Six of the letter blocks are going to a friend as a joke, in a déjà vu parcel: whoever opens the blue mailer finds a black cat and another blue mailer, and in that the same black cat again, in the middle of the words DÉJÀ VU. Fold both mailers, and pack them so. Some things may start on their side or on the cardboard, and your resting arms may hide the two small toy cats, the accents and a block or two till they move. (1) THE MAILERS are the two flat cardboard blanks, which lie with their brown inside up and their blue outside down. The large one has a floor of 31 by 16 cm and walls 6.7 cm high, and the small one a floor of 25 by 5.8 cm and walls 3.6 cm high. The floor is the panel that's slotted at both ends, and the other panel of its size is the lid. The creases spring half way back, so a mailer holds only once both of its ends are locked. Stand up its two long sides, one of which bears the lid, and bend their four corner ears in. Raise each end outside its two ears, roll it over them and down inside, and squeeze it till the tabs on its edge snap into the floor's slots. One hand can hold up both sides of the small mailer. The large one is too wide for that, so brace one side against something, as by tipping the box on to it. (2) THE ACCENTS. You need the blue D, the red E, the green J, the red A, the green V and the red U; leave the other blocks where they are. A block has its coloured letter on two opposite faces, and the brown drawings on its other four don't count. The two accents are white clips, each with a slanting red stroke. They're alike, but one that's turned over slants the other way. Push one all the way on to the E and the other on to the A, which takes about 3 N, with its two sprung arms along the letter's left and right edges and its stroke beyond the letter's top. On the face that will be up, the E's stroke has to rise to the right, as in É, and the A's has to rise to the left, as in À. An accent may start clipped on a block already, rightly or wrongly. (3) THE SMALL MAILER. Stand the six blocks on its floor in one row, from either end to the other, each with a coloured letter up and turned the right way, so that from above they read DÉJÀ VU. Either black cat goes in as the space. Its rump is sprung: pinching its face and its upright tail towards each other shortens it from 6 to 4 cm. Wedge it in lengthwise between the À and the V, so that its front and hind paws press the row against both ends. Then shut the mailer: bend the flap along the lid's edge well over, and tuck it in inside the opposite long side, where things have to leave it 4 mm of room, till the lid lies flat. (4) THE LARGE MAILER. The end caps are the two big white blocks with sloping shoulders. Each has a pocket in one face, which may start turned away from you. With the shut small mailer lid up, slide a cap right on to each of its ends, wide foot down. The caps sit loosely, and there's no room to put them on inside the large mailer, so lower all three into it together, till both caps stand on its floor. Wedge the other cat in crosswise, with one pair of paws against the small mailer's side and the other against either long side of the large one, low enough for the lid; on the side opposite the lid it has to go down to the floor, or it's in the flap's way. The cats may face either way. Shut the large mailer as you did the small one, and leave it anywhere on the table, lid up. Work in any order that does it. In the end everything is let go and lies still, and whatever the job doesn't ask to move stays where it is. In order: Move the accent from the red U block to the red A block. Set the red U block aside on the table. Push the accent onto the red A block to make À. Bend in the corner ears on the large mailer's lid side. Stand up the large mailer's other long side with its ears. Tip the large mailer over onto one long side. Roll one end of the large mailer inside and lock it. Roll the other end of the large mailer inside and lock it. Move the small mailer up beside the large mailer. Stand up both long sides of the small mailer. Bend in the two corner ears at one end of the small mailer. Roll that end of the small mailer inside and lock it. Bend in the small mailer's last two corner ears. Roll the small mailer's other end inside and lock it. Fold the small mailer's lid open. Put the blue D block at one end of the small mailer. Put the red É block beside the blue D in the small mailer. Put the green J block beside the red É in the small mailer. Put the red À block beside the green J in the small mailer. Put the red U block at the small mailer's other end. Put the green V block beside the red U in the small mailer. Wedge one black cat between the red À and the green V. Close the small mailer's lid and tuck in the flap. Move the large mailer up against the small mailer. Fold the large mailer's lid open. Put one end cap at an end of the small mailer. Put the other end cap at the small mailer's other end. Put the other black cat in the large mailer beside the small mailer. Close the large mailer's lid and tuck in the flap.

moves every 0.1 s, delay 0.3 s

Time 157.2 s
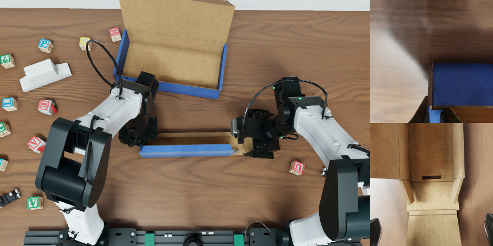C571 R547710308455589499496500600089 L474720306501598480600500501008

hold
hold
hold
R498517490495501499500
R496534481491502498500
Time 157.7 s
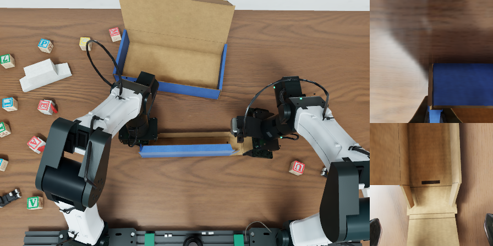C571 R546709308453588499497500600089 L474720306501598480600500501008

R494542480491502497500
R495545479490501497500
R497526493497500497500
R499510504502500498500
R501505503502500498471
R503505499500500498471
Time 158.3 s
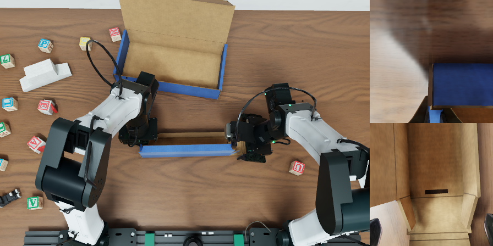C571 R543717306453588498498501600089 L474720306501598480600500501008

R503506498499500498486
R503506498
R503506498
R503506498
R503505498500500498466
